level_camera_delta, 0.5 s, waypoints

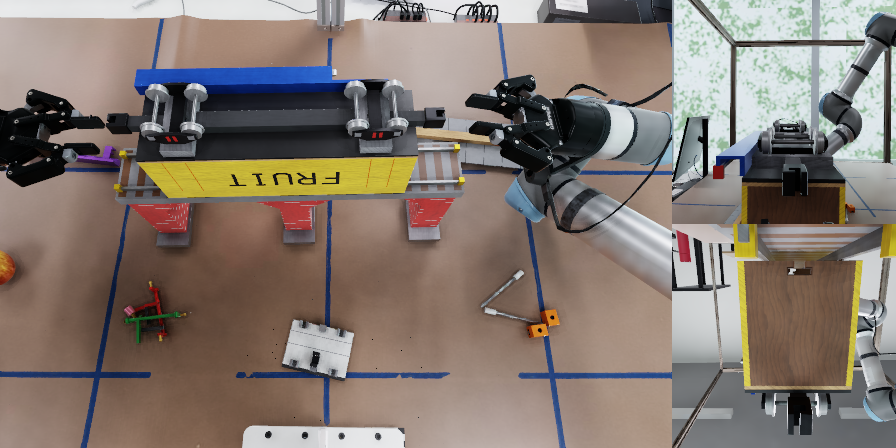R 186 475 326, -97 -25 -2, 3 0 -100, 38. L -326 508 313, 100 1 4, 4 0 -100, 38. Camera 806, 1 94 35, 100 -1 0

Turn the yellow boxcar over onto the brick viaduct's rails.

R458512500500500500499 L537474501500501499499
